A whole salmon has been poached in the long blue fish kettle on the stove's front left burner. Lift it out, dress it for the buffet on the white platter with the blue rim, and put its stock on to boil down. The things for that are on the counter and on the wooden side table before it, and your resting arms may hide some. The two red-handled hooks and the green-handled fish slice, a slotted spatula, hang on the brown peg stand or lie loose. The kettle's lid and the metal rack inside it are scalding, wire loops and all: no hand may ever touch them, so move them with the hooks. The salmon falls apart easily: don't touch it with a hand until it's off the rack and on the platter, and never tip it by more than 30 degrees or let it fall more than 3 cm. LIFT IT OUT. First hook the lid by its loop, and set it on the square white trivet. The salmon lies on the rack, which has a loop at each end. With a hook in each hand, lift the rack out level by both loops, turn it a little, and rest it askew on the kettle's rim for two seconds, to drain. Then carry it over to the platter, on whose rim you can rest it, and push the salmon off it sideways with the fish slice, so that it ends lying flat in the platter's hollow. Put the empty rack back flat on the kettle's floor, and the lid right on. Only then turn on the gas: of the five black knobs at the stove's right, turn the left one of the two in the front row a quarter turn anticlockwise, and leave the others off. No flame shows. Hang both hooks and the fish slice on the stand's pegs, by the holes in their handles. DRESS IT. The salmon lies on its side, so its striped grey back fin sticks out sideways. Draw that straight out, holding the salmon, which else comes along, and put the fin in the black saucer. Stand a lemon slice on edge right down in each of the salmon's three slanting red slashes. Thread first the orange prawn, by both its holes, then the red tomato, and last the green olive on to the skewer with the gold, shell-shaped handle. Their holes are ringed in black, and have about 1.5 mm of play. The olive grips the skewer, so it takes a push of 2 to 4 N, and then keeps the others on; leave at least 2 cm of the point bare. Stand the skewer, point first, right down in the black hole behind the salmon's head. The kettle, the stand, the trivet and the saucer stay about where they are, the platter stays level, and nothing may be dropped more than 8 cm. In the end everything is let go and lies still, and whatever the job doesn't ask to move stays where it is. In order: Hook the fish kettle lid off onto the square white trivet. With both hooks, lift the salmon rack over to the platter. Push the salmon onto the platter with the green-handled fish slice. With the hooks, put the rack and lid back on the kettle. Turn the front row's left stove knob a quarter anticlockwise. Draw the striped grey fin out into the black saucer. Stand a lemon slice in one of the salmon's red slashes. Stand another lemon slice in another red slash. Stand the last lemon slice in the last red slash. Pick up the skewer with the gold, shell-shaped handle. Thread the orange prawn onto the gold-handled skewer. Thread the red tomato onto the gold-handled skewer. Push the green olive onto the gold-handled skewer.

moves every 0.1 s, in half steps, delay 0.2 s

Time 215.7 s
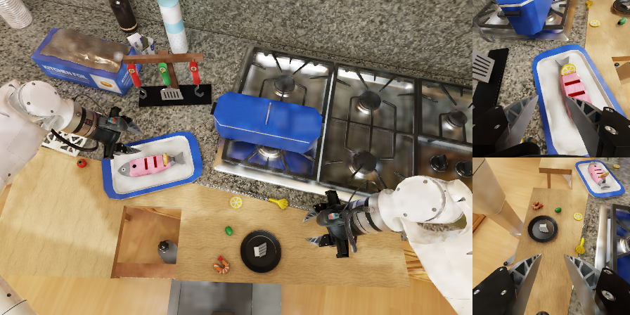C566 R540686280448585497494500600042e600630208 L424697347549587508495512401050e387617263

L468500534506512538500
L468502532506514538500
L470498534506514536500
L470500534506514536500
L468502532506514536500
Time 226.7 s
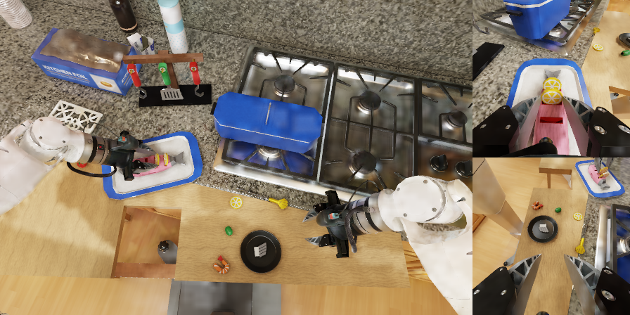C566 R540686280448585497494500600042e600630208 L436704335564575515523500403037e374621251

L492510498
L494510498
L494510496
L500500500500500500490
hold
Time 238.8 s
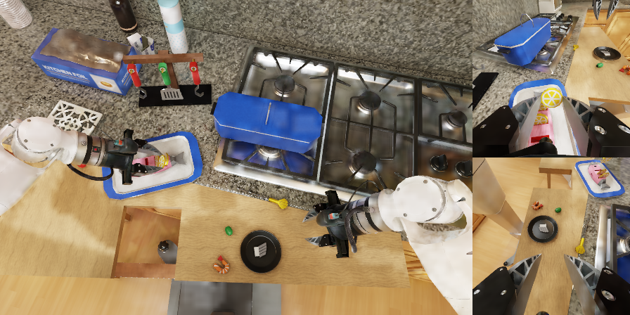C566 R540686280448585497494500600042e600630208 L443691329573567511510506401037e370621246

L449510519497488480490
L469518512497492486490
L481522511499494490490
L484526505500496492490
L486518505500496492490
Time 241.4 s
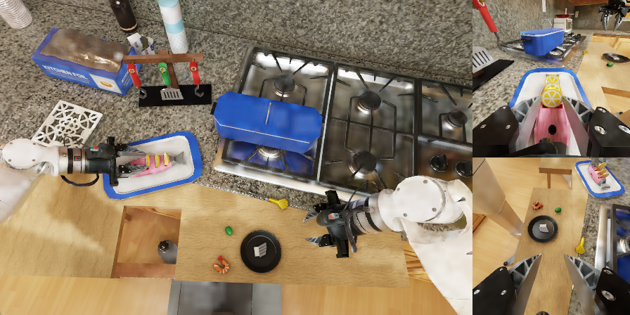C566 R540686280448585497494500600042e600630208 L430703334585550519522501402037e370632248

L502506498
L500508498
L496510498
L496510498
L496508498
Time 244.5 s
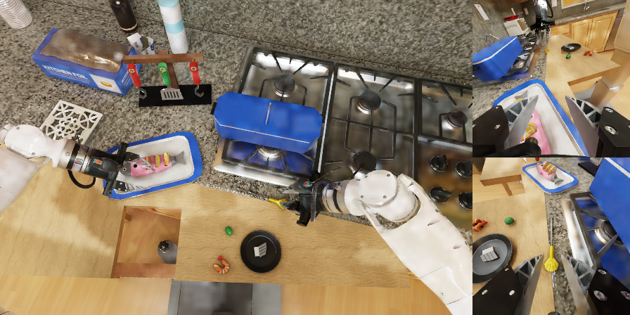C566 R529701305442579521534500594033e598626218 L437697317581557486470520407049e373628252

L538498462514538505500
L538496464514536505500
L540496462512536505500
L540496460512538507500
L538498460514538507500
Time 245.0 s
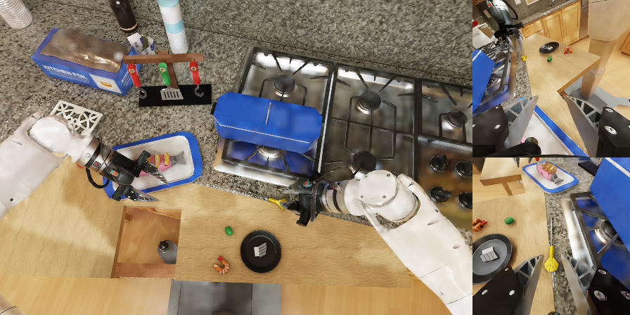C566 R529702305442579521534500594033e598626218 L446697307570565469441528425049e377625257

L538496460514538505500
L540496460512538505500
L540498462512538507500
L538498460512538507500
L538496460512538507500
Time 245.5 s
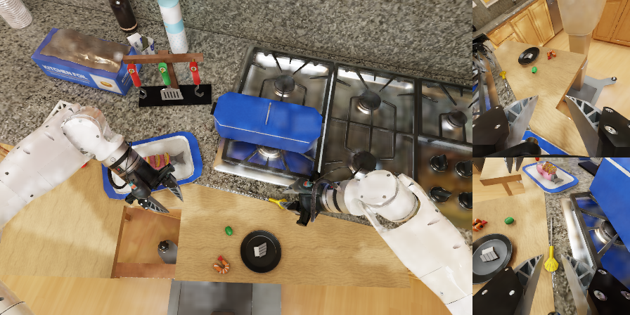C566 R529702305442579521534500594033e598626218 L456697297552574457418530452049e383621261

L540496460510538507500
L540498460510538507500
L536500460512538507500
L536498460510538507500e547464518
L538496460510538507500e555462517
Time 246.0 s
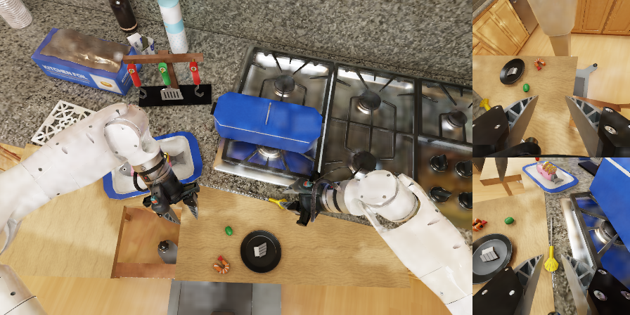C566 R529702305442579521534500594033e598626218 L465697288531582451405526485049e392616267

L534500462511536509500
L534500460511536509500
L536498460509538510500
L536498460509538510500
L536500460509538510500e574464506
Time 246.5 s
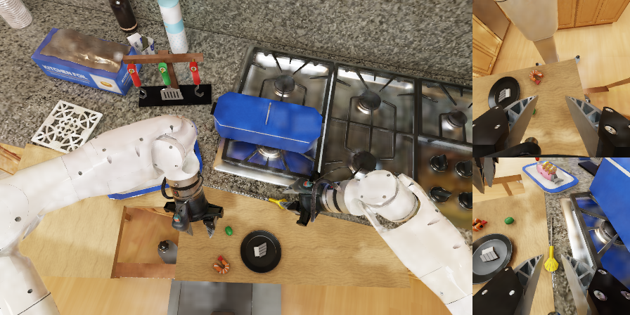C566 R529702305442579521534500594033e598626218 L473697279510587452403519515049e404610271

L534500460509538510500e580462500
L530500464509536512500
L519498479506522506500
L519498481504518504500
L519500481504520506500
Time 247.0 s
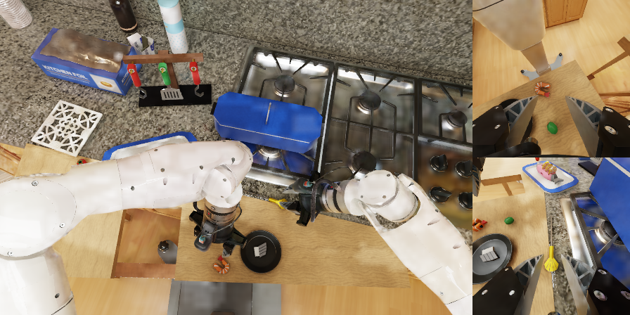C566 R529702305442579521534500594033e598626218 L483698269486591460413508549049e424603273

L521498477504522506500e555474487
L515496487504514504500e543472484
L506504494504508504500
L504512496502506502500
L504514494
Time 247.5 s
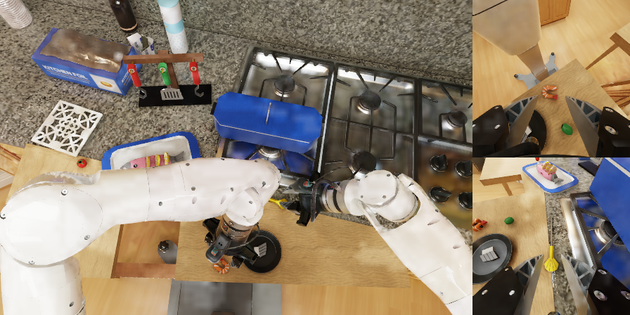C566 R529702305442579521534500594033e598626218 L487698265477591467421502561049e434599271

L505512490500504502500
L506512492500506502500e520498497
L506512492500506502500
L500506500
hold
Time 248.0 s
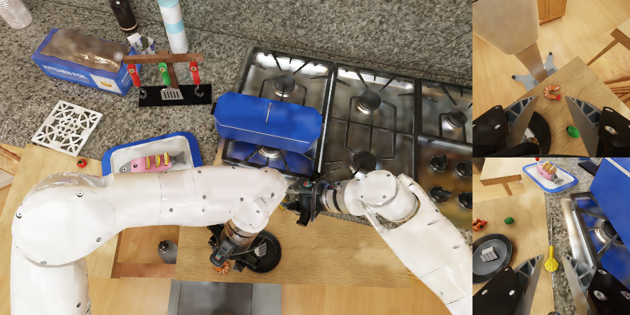C566 R529702305442579521534500594033e598626218 L488701263474591469424500564049e437600271

hold
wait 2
L498504496500500500506
L496510494500500500506
L496510492
R498506502 L496510494
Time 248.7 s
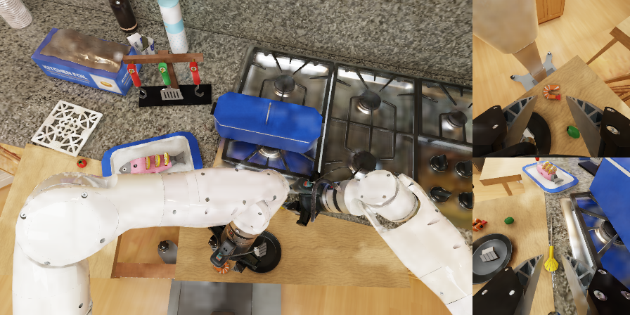C566 R529702305442579521534500594033e598626218 L488702263473592470424499565053e438600271

R494510502 L496510494
R494510500 L496510492
R492510498 L496510492
R492512500 L494512492
R492512498 L494510494
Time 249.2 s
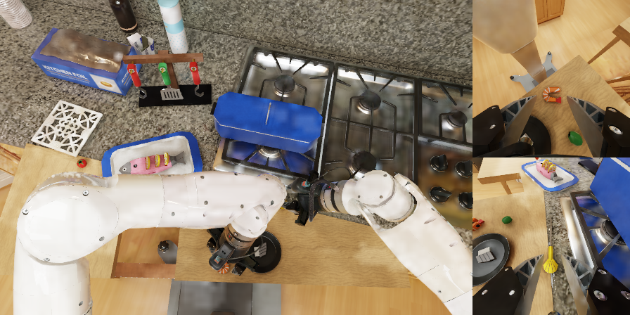C566 R528703305442579522534499594033e598626219 L487704262473592470424499565055e438601272

R492512500 L496510494
R492512500 L496512494
R494510500 L496510492
R494510500 L496510494
R492512500 L498512494
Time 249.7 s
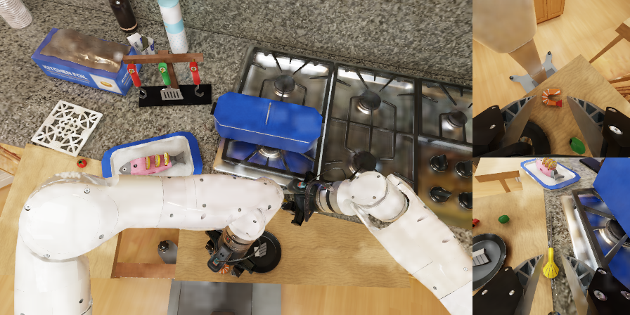C566 R527706306442579521534499594033e598626221 L486707261473592470424499565055e437602273

R494512500 L498512494
R494512500 L498512496
R496512500 L498514498
R496512498 L498512498
R498512498 L500512498
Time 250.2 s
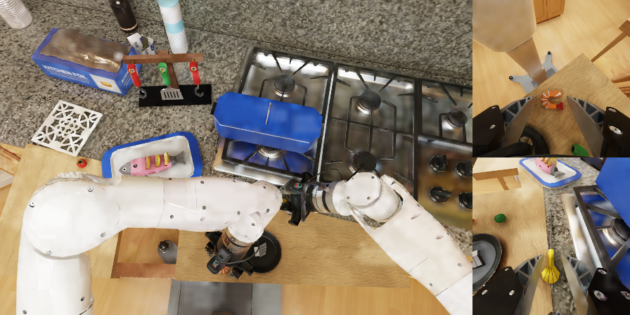C566 R525709306442579521534499594033e597625223 L486710260473592470424499565055e437604274

R498514498 L500514498
R500512500 L500512498
R500508500 L500506498
R500506500
R500506498
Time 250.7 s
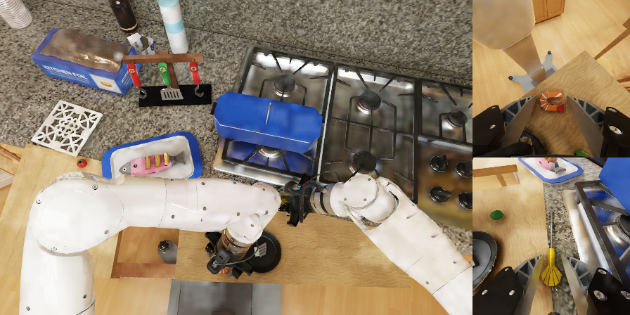C566 R525712306442579521534499594033e597626224 L486712260473591470424500565055e437606275

R500506498
R500504498
R500504498
R498506500
R498506500
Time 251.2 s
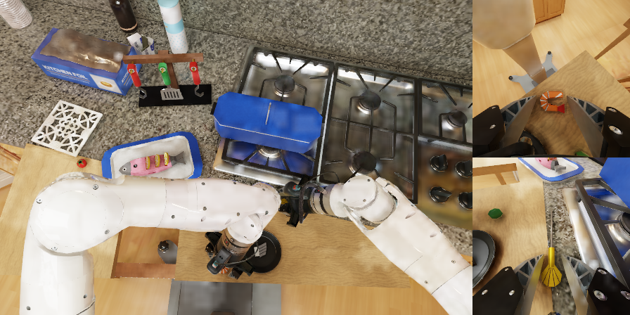C566 R525713306442579521534500594033e597626224 L486712260473591469424500565055e437606275

R500500500
R500500500
hold
hold
R500500500500500500468 L500500500500500500472
R500500500500500500468 L500500500500500500472
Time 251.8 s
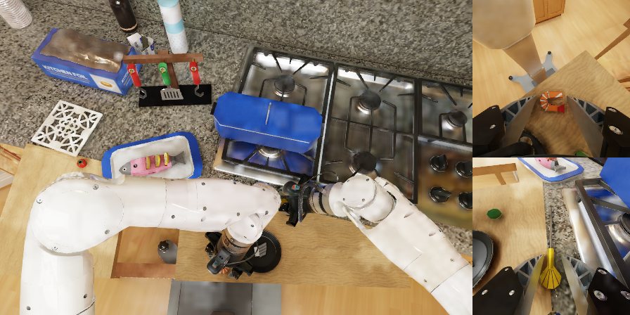C566 R525713307442579521534499594033e597626225 L486712260473591469424500565055e437606275

R500500500500500500482 L500500500500500500484
R500500500500500500490
R500500500500500500490
R500500500500500500490
hold
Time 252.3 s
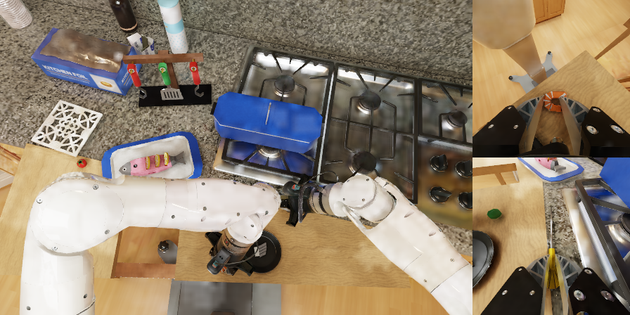C566 R525713307442579521534500594011e597626225 L486713260473591469424500565028e437606275

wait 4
L500500500500500500533
L500500500500500500533
L500500500500500500520
hold
hold
hold
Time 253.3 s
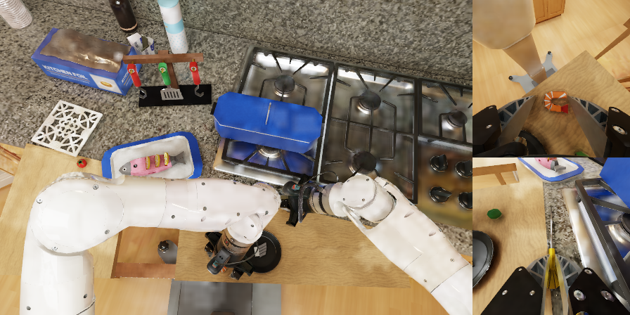C566 R525713307442579521534500594011e597626225 L486713260473591469424500565060e437606275

hold
L496500500
L492502500
L488502499
L488502497
L492502498
hold
L500500498500502500467
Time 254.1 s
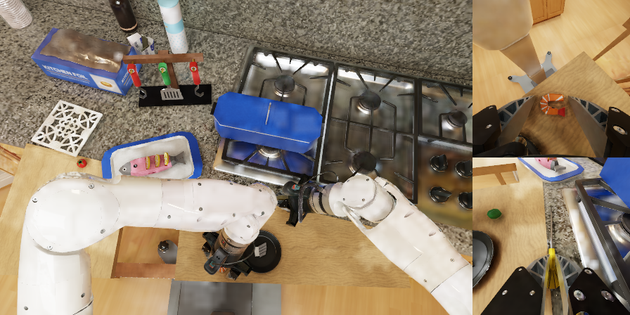C566 R525713307442579521534500594011e597626225 L484713260473591470424499565060e435606275

L500500498500502500467
L500498498498500500480
L500498500498500500489
L500500500500500500489
L500500500500500500489
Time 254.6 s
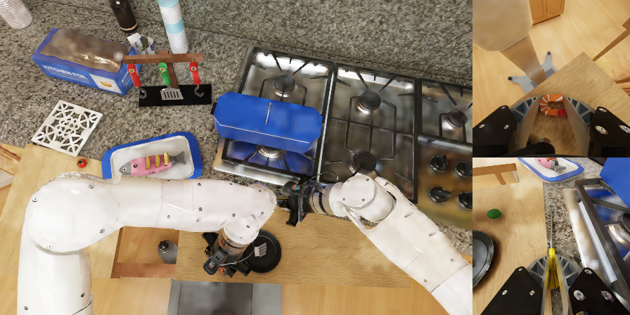C566 R525713307442579521534500594011e597626225 L484713260473591469424500565038e435606275

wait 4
R500482500 L500482500
R500466500 L500464500
R481448511502496504491 L495460520505490490490
R463442522502494506491 L490462535511480483490
R473460519502496504491 L489476525507486488490
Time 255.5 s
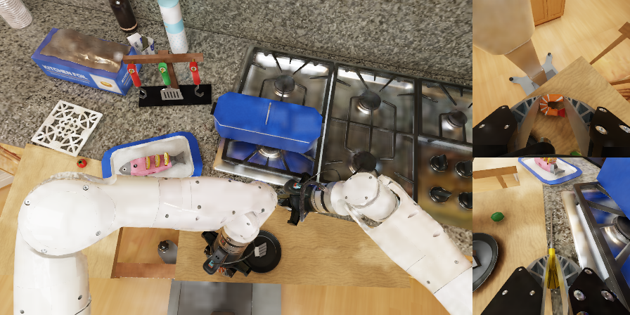C566 R524709307442579521534500594011e597625225 L483709260475592469423501564038e433604274

R467482526504494506491 L493488516505490490490
R450494533503490510491 L491494524507484486490
R440494539503490510491 L490494531509480484490e426518494
R444494541503492510491 L489494527507482484490e427522492
R442494541503490510490e473512553 L489496525507482484490
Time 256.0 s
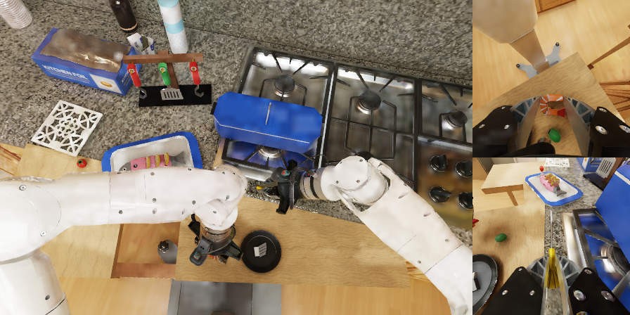C566 R513703313436574518527500596011e593622233 L481704268492596473415507552038e417602271

R444496541503490510491e471518554 L491494526507482486490
R446494539503492510491 L490492533509478482490
R448494537503492510491 L486492541511472477490
R471496522502496506491 L484490541511472475490
R494498508 L484492541511472477490e418540458
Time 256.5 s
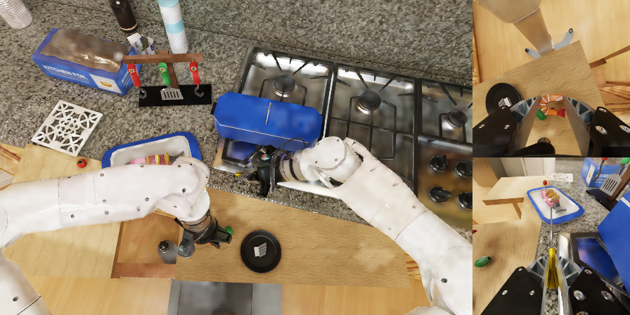C566 R500702322429569514519500598011e586624246 L479703275509597479409516538038e400606268

R502498504 L484492541511472477490e424542454
L486492539511472475490
L486492539513472475490
L484492539511472477490
L484492537511474477490
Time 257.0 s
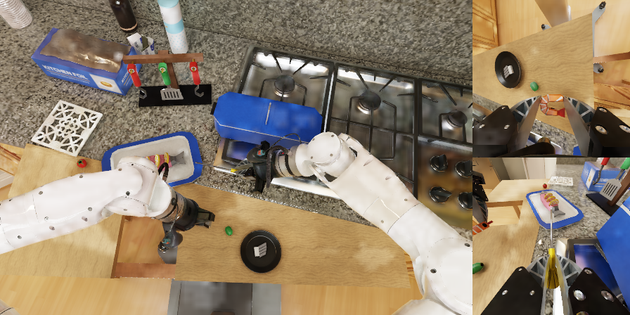C566 R496701325427567514518499598011e583624250 L474700289536593498408536514038e379616255

L484494541511472475490
L486494539511472475490
L484494539511472477490
L484494539511472477490
L484494539511472475490
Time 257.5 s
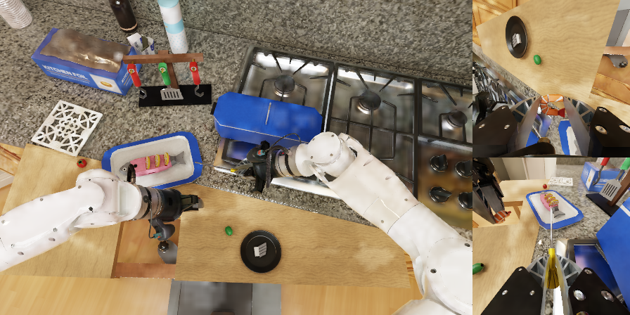C566 R496701325427567514518499598011e583624250 L470698300553583519416555496038e367625240

L486494539511472475490
L484494539511472477490
L484494539511472477490
L484494539511472475490
L484496539509472476490
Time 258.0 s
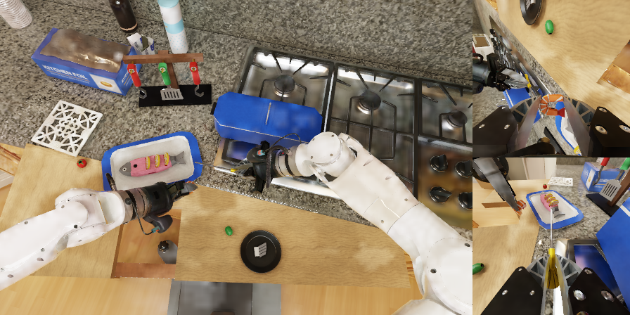C566 R496701325427567514518499598011e583624250 L465696312561567542433573483038e362632229

L484496539509472478490
L484496539511472477490
L484496539511472477490
L482498537511474477490
L486498533509478480490
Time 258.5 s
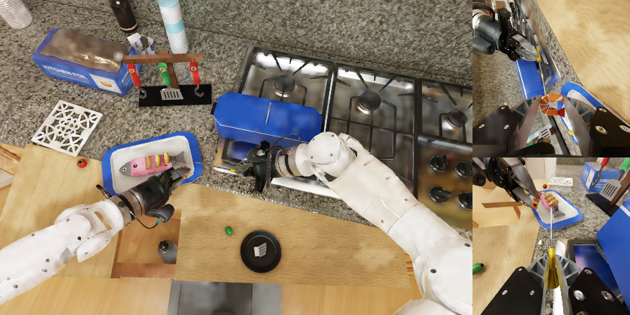C566 R496701325427567514518499598011e583624250 L461693323560547564457587476038e360636225

L487502525505484488490
L499500520505486490490
L505500520505484488490
L507504516503486490490
L505504510504492494490e505514516
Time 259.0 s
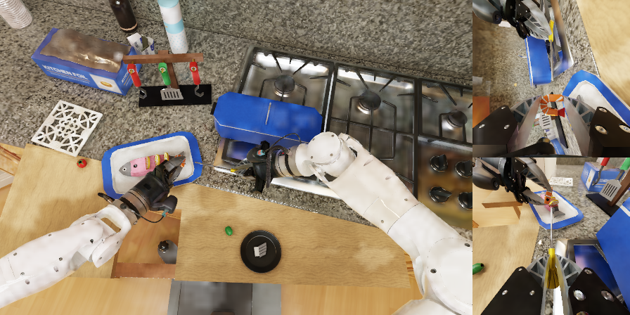C566 R496701325427567514518499598011e583624250 L458692331554533578475594477038e361636228

L508502504e502512508
L510500499
L514498499
L516500497
L510498497
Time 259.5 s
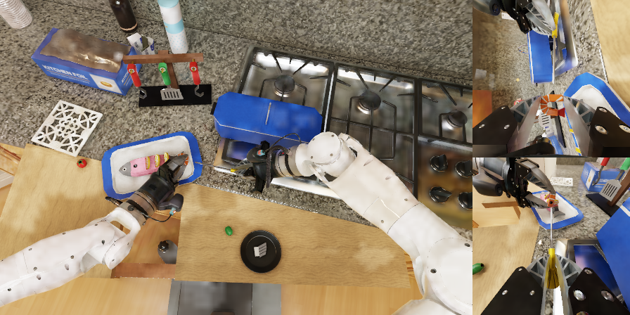C566 R496701325427567514518499598011e583624250 L460693332551530581480595477038e363638233

L504498500
hold
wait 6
L502500498500496502490
L504502496502494504490
L512502491
